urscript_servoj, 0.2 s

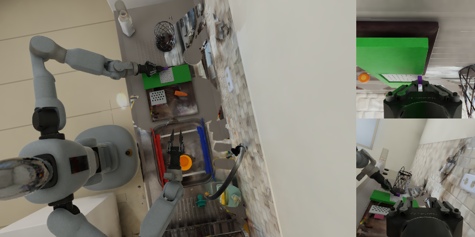R joints 37 51 -96 92 77 29 -19, 554 64 235, 26 96 -11, 92 -21 33, 36. L joints 118 -7 -53 -109 94 -5 20, 553 452 45, 85 0 -52, 0 100 0, 9. Camera 537 16 1456, 3 9 -100, 98 -19 1
servoj([0.6454, 0.8961, -1.6735, 1.6059, 1.3395, 0.5035, -0.3347]) # right
rq_move(166) # right
servoj([2.0676, -0.1137, -0.9315, -1.9067, 1.6332, -0.0891, 0.3543]) # left
rq_move(232) # left

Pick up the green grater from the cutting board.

servoj([0.6331, 0.9470, -1.6297, 1.5395, 1.2479, 0.5192, -0.4181]) # right
rq_move(164) # right
servoj([2.0288, -0.1476, -1.0410, -1.9816, 1.5516, -0.2777, 0.4265]) # left
rq_move(255) # left
